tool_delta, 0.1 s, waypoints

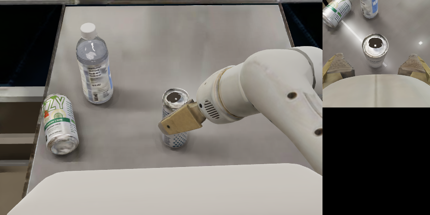R 47 633 522, -49 74 46, 68 -1 73, 121. Camera 756, 0 77 64, 100 0 0

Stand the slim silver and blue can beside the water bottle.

R497498522501499500499
